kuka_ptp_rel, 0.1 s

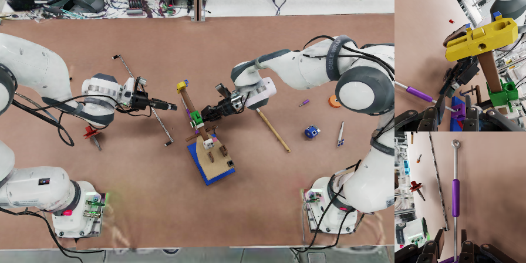R joints 21 36 23 -122 97 138 -62, 330 7 50, -24 85 -48, 7 -47 -88, 25. L joints 5 18 -33 -142 -100 126 101, 354 121 141, -6 -94 -35, -54 -26 80, 28. Camera -85 18 1042, 34 0 -94, -1 -100 -1

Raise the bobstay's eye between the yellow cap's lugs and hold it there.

R: PTP_REL {A1 0.32, A2 0.48, A3 0.02, A4 0.48, A5 0.24, A6 0.23, A7 -0.13}
R: GRIP(24.4)
L: GRIP(27.6)
